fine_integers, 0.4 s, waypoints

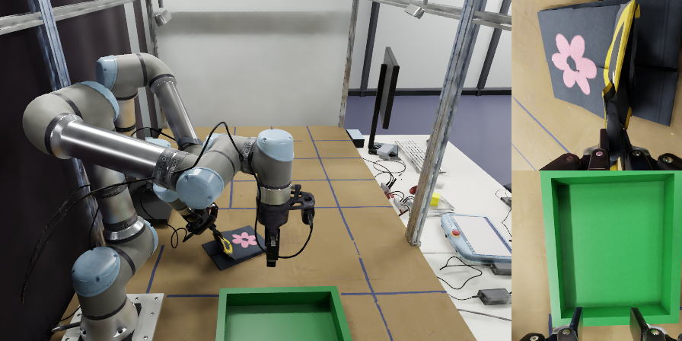R 448 -391 290, 0 0 -100, -3 -100 0, 46. L 259 -25 109, 34 45 -82, -76 -39 -53, 11. Camera 393 -1074 903, 2 88 -48, 100 -2 0
44816,-39118,29025,-31393,506,43,4591,25930,-2541,10893,-22150,12491,-1107,1148

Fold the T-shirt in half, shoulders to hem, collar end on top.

44833,-39176,28966,-31413,449,56,4558,24949,-3039,8724,-22159,12479,-1130,4558
